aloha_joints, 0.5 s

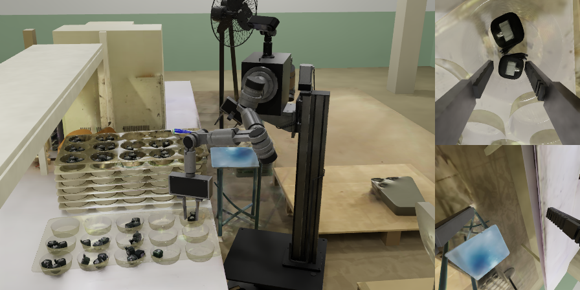R joints 95 -40 -98 -129 36 87 -55, 394 -408 58, 55 -1 -84, 84 -2 55, 92. L joints -17 -23 41 -129 -69 75 71, 258 610 31, 0 -1 -100, -100 3 0, 41. Torso joints 652. Base. Head 59 43. Camera -263 2159 921, 24 -91 -34, -97 -26 0
[-0.300, -0.402, 0.714, -2.250, -1.201, 1.311, 1.233, 0.44, 1.665, -0.705, -1.715, -2.259, 0.633, 1.513, -0.958, 1.00, 0.652, 0.000, 0.000, 0.000, 1.036, 0.752]

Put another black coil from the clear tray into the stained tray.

[-0.297, -0.399, 0.729, -2.247, -1.191, 1.296, 1.229, 0.44, 1.665, -0.705, -1.715, -2.259, 0.633, 1.513, -0.958, 1.00, 0.652, 0.000, 0.000, 0.000, 1.035, 0.752]
